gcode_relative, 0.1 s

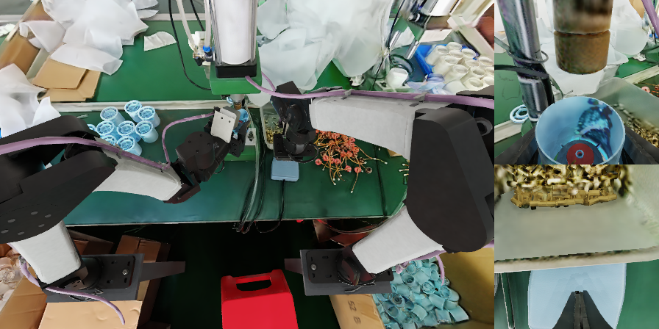R 292 -190 57, 7 -1 -100, 0 -100 1, 0. L 367 -48 138, 86 -50 -11, -50 -87 0, 51. Camera 21 -61 604, 42 -2 -91, -2 -100 1

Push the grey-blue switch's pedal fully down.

T2 G91 G1 X0.0 Y0.0 Z0.0 A0.0 B0.0 C0.0 S40.0
